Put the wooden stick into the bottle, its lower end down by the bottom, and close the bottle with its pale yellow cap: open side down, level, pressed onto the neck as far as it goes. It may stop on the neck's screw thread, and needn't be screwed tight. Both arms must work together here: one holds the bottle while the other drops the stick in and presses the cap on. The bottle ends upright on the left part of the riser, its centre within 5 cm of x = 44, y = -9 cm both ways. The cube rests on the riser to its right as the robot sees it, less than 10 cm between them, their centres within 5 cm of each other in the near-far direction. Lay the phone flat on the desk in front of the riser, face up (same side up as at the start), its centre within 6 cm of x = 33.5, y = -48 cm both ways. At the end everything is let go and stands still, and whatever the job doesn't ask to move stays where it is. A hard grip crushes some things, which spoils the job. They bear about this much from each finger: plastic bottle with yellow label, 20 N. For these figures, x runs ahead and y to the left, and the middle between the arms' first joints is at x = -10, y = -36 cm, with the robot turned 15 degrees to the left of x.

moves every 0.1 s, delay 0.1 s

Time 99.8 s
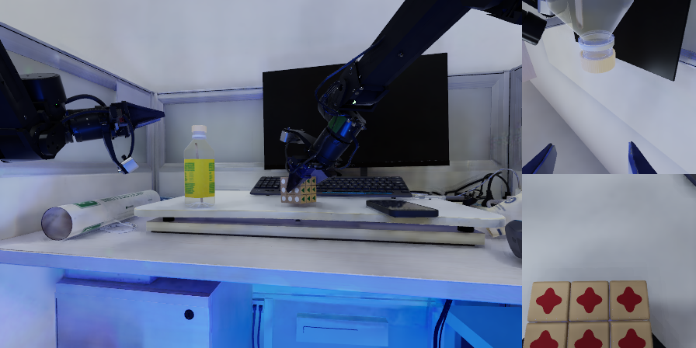C501 R513516405455572552575500566057 L445477391586480547452501588046

R477488502503507502490
R473488502503509502490
R464487501504510502490
R471489501504506502490
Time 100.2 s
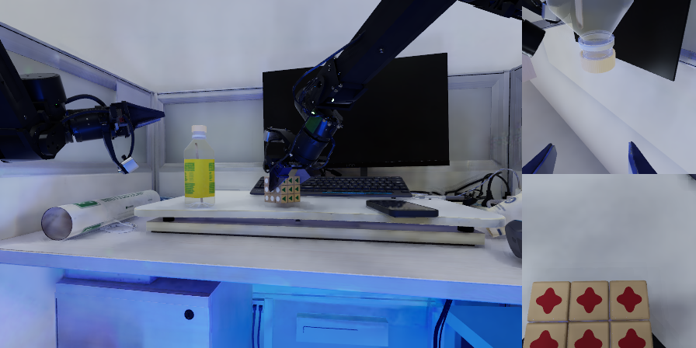C501 R504515403460572556581500558057 L445477391586480547452501588046

R477493502503506502490
R481495504503508501490
R478496503503508501490
R475495500502505502490
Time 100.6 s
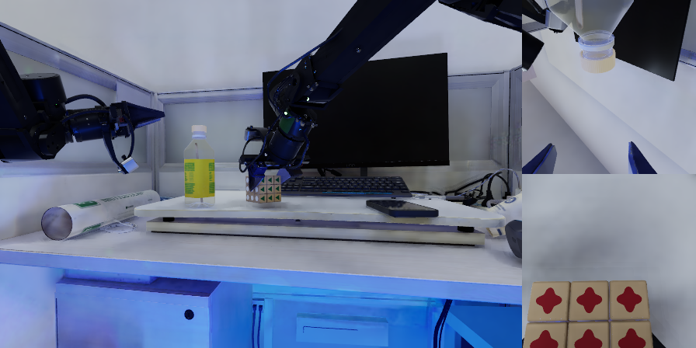C501 R494515402465572560586499552057 L445477391586480547452501588046

R482497502502504502490
R490500504502504501490
R494501504502503500490
R495499504503502501490
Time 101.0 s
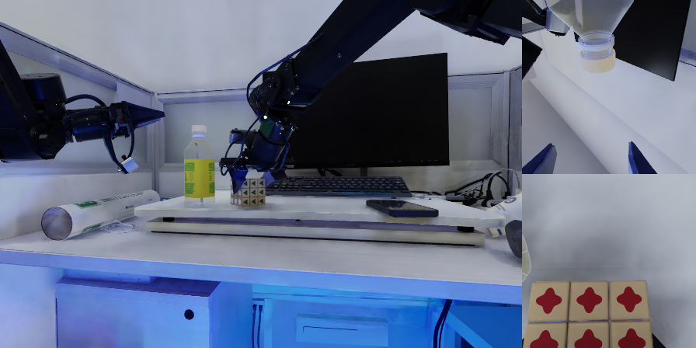C501 R487517401466572561587500549057 L445477391586480547452501588046

R492497503503502501490
R494497503503501501490
R495500503
R494502503
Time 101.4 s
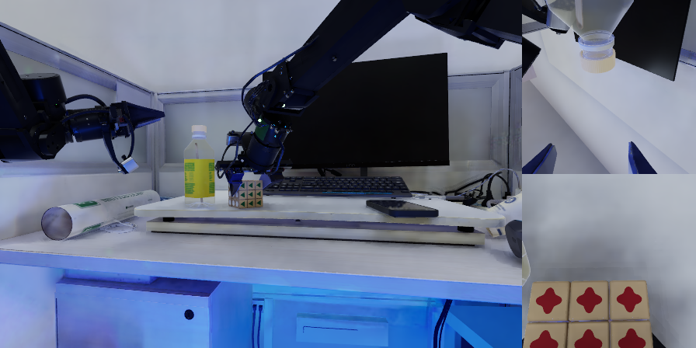C501 R486517402468571562588499547057 L445477391586480547452501588046

R494502502
R496502501
R498502500
R498502500
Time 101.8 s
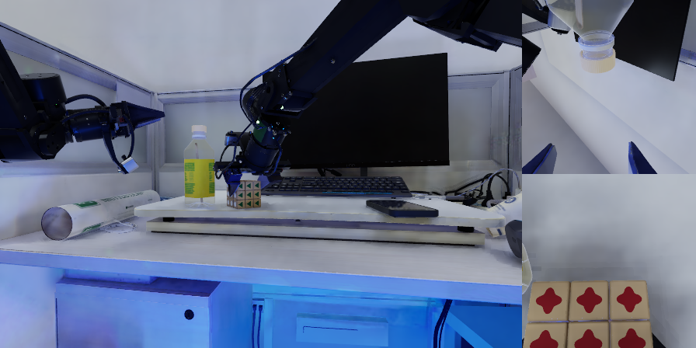C501 R485517402467570564588499547057 L445477391586480547452501588046

R498502500
R498502500
R498502500
R499501500
hold
R499502499
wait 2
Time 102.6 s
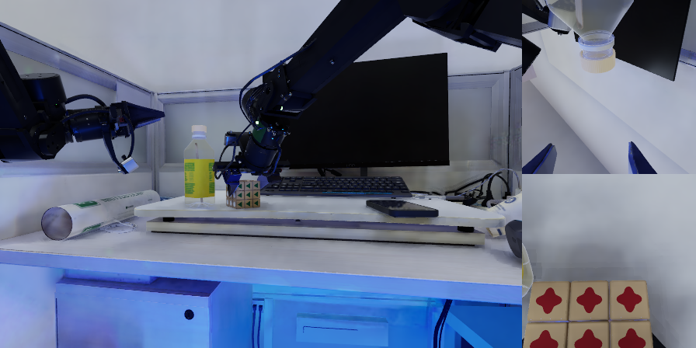C501 R485517403467569564588499547057 L445477391586480547452501588046

hold
hold
R500501499499500500532
R500501499499500500532
R500499500500500500522
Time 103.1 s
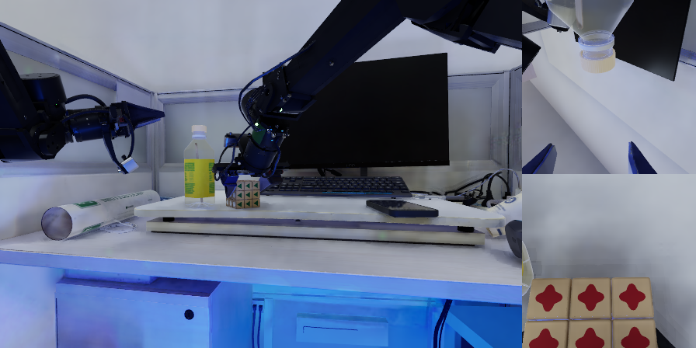C501 R484519402467570563588499547074 L445477391586480547452501588046

R501493503
R502492503
R502493503
R501494503
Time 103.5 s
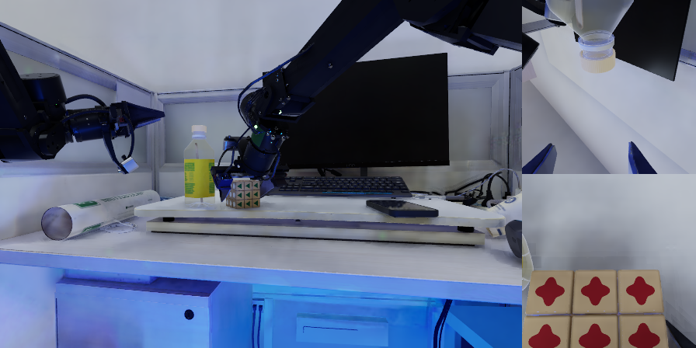C501 R484520402467571562588499547087 L445477391586480547452501588046

R504487498
R506480492
R513470484500501500500
R520465477499502500500
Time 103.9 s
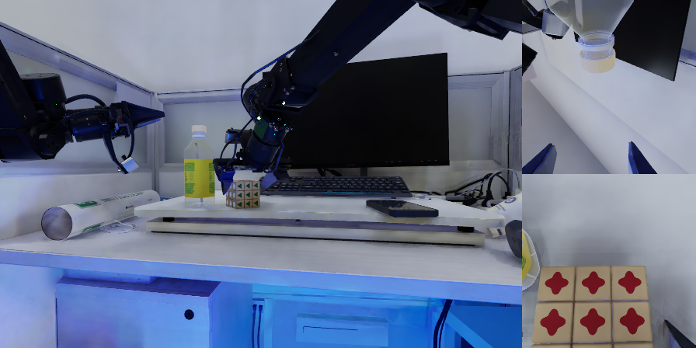C501 R486515400467570563588499547087 L445477391586480547452501588046

R529475480497505500500
R535488485496507499500
R536499488494507498500
R537502489494508498500
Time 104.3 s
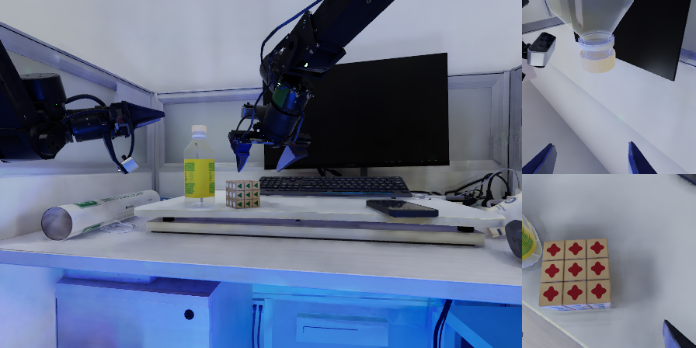C501 R496505393470572563591501542087 L445477391586480547452501588046

R537500490494508499500
R539501491494508499500
R526502493495506499500
R526504493495506498500
